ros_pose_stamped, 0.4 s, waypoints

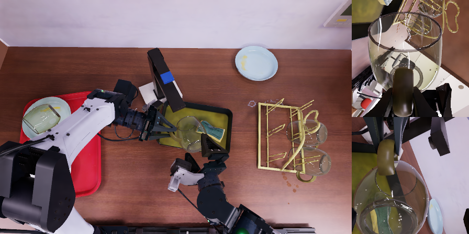R 260 -56 178, 92 24 -30, 37 -38 85, 95. L 315 16 155, -21 -94 -27, 41 -34 85, 17. Camera 149 -1 707, 36 1 -93, 2 -100 0
right_pose: {position: {x: 0.2603, y: -0.0559, z: 0.1785}, orientation: {x: 0.630, y: 0.503, z: 0.542, w: 0.239}}
right_gripper: {position: 0.0953}
left_pose: {position: {x: 0.3151, y: 0.0162, z: 0.1547}, orientation: {x: 0.790, y: 0.108, z: -0.211, w: 0.565}}
left_gripper: {position: 0.0171}

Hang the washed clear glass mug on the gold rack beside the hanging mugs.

right_pose: {position: {x: 0.2838, y: -0.0533, z: 0.1484}, orientation: {x: 0.621, y: 0.535, z: 0.517, w: 0.246}}
right_gripper: {position: 0.0956}
left_pose: {position: {x: 0.3174, y: 0.0180, z: 0.1543}, orientation: {x: 0.791, y: 0.108, z: -0.208, w: 0.566}}
left_gripper: {position: 0.0000}
